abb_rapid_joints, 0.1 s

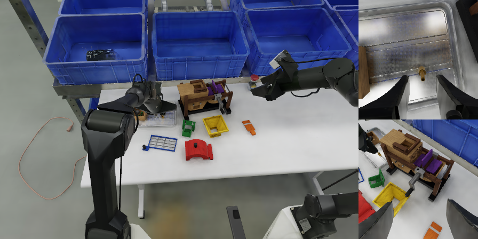R joints -7 77 -63 49 52 -70, 357 -194 252, 56 53 -64, 69 -73 0, 59. L joints -17 118 -82 -11 38 5, 453 142 51, 33 -20 -92, -26 -96 11, 29. Camera -137 126 733, 62 -7 -78, -11 -99 0
T_ROB_R: MoveAbsJ [-6.8,76.9,-63.1,48.6,51.9,-69.6], vmax, fine, tool0;
T_ROB_R: g_MoveTo 58.8;
T_ROB_L: MoveAbsJ [-17.3,117.6,-82.2,-10.7,37.9,4.8], vmax, fine, tool0;
T_ROB_L: g_MoveTo 28.9;

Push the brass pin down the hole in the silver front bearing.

T_ROB_R: g_MoveTo 60.2;
T_ROB_L: MoveAbsJ [-17.5,119.6,-83.0,-11.5,37.0,5.4], vmax, fine, tool0;
T_ROB_L: g_MoveTo 29.1;
